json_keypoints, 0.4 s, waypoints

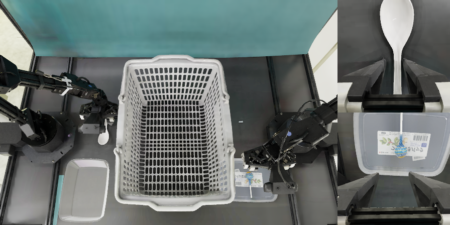R -131 -297 113, -12 -1 -99, -3 100 -1, 42. L 61 256 13, -16 -2 -99, 2 100 -3, 26. Camera -313 3 992, 40 1 -92, 0 -100 -1
{"right": {"points": [-116.8, -295.8, 232.3, -129.9, -328.1, 113.5, -131.7, -266.5, 112.9]}, "left": {"points": [79.9, 258.6, 131.9, 61.3, 278.7, 12.9, 60.4, 233.1, 14.1]}}

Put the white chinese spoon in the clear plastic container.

{"right": {"points": [-111.9, -297.9, 248.5, -125.5, -330.2, 129.6, -126.8, -267.8, 129.2]}, "left": {"points": [78.8, 259.1, 131.7, 60.2, 266.1, 13.0, 59.6, 246.1, 13.6]}}
